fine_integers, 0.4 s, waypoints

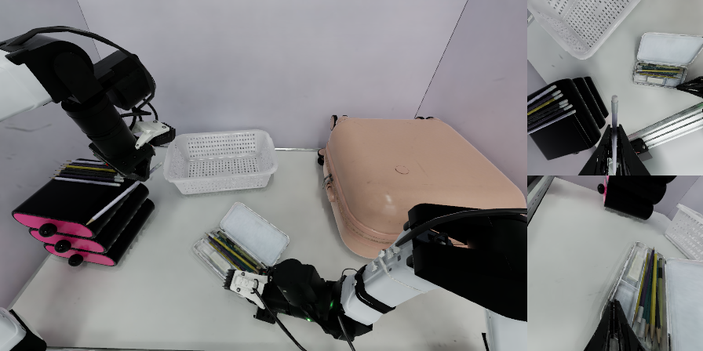R 171 52 26, 37 80 -47, 92 -24 31, 0. L 287 256 266, 25 -3 -97, -56 -82 -12, 5. Camera -88 6 601, 75 0 -66, 2 -100 2
17071,5195,2587,-17611,-16388,-13266,0,28726,25585,26605,-29326,9190,-3929,524

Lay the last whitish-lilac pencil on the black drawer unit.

17085,5199,2587,-17623,-16379,-13263,0,29600,36461,27205,-22498,18021,-4670,0
